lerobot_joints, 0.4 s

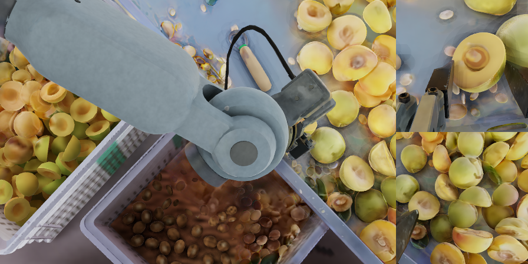R joints -57 -48 7 128 124 -18 -2, 422 -331 159, 55 15 -82, 27 -96 1, 101. L joints 145 77 -103 -104 -146 15 -61, 461 -124 31, 42 -22 -88, -47 -88 0, 45. Camera 207 -72 767, 23 11 -97, 45 -90 0
{"right_j1.pos": -56.9, "right_j2.pos": -47.5, "right_j3.pos": 7.4, "right_j4.pos": 127.9, "right_j5.pos": 123.9, "right_j6.pos": -18.2, "right_j7.pos": -2.3, "right_grip.pos": 100, "left_j1.pos": 145.4, "left_j2.pos": 76.8, "left_j3.pos": -103.0, "left_j4.pos": -104.1, "left_j5.pos": -146.3, "left_j6.pos": 15.5, "left_j7.pos": -61.4, "left_grip.pos": 45}

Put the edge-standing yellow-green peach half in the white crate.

{"right_j1.pos": -56.9, "right_j2.pos": -47.5, "right_j3.pos": 7.4, "right_j4.pos": 127.9, "right_j5.pos": 123.9, "right_j6.pos": -18.2, "right_j7.pos": -2.3, "right_grip.pos": 100, "left_j1.pos": 145.4, "left_j2.pos": 76.8, "left_j3.pos": -103.0, "left_j4.pos": -104.1, "left_j5.pos": -146.3, "left_j6.pos": 15.5, "left_j7.pos": -61.3, "left_grip.pos": 36}
